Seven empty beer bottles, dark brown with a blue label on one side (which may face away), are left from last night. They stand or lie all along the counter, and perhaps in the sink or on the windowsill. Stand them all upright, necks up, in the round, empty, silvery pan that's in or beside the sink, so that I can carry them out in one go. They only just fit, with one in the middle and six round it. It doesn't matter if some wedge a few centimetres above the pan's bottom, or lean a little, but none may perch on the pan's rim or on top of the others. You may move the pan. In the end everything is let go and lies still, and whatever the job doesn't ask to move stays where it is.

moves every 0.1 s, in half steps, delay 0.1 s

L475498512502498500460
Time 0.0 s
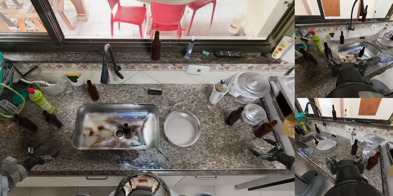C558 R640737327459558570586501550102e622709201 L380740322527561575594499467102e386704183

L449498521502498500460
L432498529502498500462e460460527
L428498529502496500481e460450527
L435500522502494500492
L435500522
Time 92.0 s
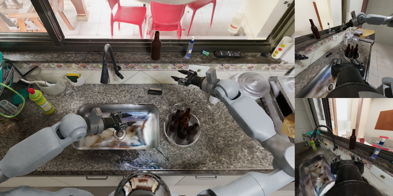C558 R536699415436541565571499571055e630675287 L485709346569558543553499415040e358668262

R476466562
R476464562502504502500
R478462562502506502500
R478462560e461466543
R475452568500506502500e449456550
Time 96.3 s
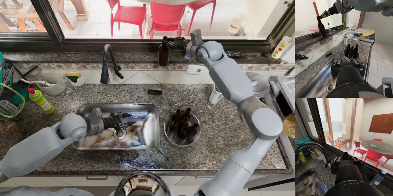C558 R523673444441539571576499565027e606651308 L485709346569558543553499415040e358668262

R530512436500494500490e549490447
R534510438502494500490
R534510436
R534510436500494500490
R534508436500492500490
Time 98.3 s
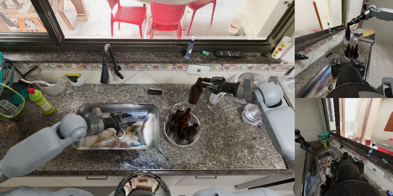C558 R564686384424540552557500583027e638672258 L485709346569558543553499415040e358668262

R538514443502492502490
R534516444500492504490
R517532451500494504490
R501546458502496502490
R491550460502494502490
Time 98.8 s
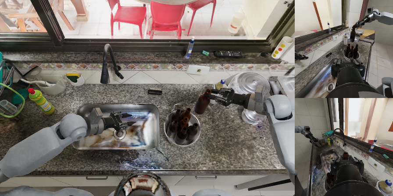C558 R570694372421539548552500585027e640683249 L485709346569558543553499415040e358668262

R492530474
R495528488
R498530494
R500534494
R498526496
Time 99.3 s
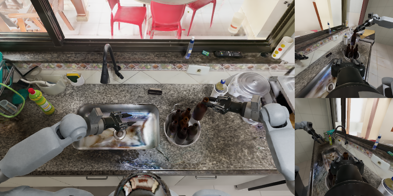C558 R569702368420538547550500586027e640688245 L485709346569558543553499415040e358668262

R498518496
R498516496
R498512496
R498512498
R500510498
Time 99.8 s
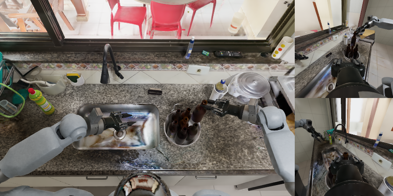C558 R569706368420538547550500586027e640689244 L485709346569558543553499415040e358668262

R500512498
R498508498
R498504498
hold
hold
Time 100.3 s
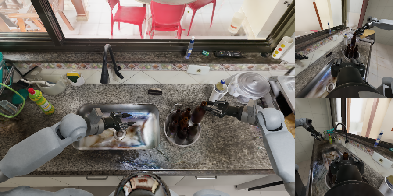C558 R569708368420538547550500586027e640690244 L485709346569558543553499415040e358668262

hold
R498528498
R496558498
R498580496496500502490
R498552498
R500552498
R498552502
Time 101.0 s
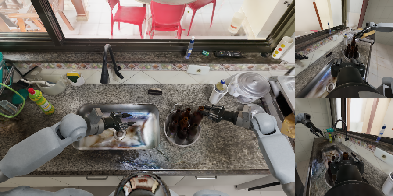C558 R568721368420537547550500587027e640690244 L485709346569558543553499415041e358668262

R500562498
R500548500
R500532500
R498526500
R498522500
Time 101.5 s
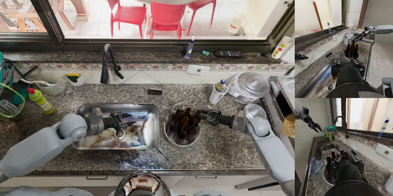C558 R568732367420537546550500587027e640688245 L485709346569558543553499415041e358668262

R498522500
R498518500
R500516500
R500514500
R500514500
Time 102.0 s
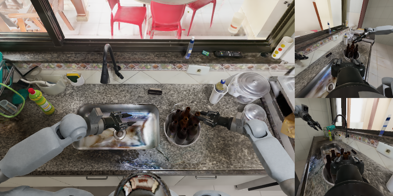C558 R567736367419537546550500587027e640687246 L485709346569558543553499415041e358668262

R500516500
R500516500
R502512500
R502508500
R502506500
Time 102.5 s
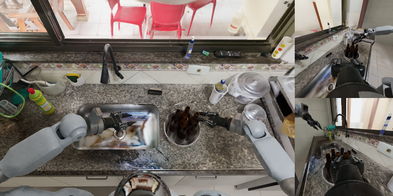C558 R567738367419537546550500587027e640687247 L485709346569558543553499415041e358668262

R502506500
R502506500
R502506500
R502506500
R502504500
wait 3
R500500500500500500515
R500500500500500500515
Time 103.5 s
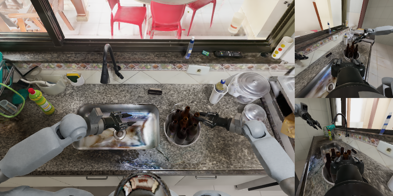C558 R567738367420537546550501587027e640686247 L485709346569558543553499415041e358668262

R500500500500500500514
R498498500500498502505
hold
hold
hold
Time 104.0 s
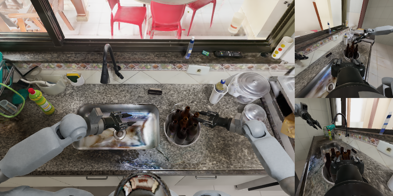C558 R568739367419537546550501587040e640687246 L485709346569558543553499415041e358668262

R511470491
R527444484
R549422481
R558420474
R555442478
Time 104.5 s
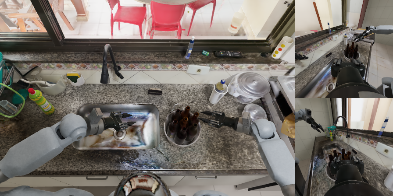C558 R575727362419538544549502587040e639693240 L485709346569558543553499415041e358668262

R541466485
R531484488
R525486490
R522490493
R518492495
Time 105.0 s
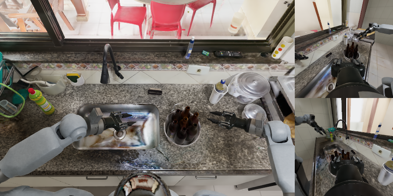C558 R582722358419537545549501587040e638699235 L485709346569558543553499415041e358668262

R514492497
R512492495
R514494495
R514494495
R512494497
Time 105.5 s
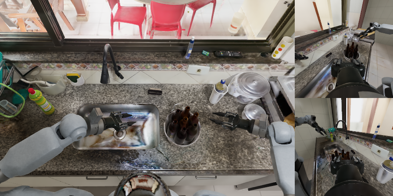C558 R585721357419537545549501587040e638700234 L485709346569558543553499415041e358668262

R506496500
R504498502
hold
hold
hold
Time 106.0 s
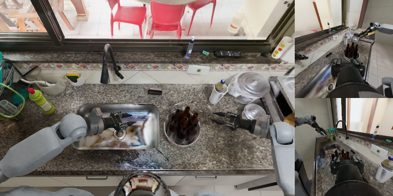C558 R586721357419537546550501587040e638700234 L485709346569558543553499415041e358668262

hold
hold
hold
hold
hold
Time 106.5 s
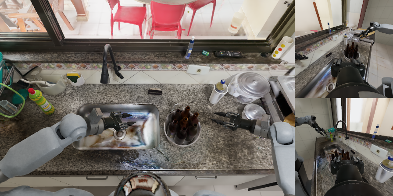C558 R586721357419537546550501587040e638700234 L485709346569558543553499415041e358668262

hold
hold
hold
hold
hold
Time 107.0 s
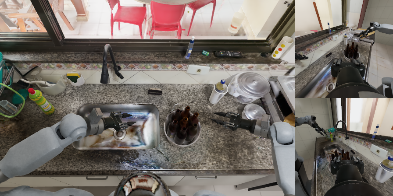C558 R586721357419537546550501587040e638700234 L485709346569558543553499415041e358668262

done
